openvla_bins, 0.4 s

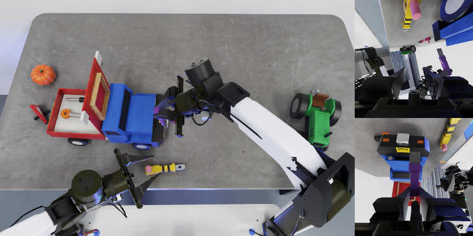R -56 -17 690, -79 22 58, -3 92 -39, 20. L -64 131 682, 85 -33 41, -42 -89 17, 47. Camera 835, 1 -41 -91

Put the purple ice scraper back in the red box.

152 160 107 132 92 133 0 124 105 114 114 144 153 136
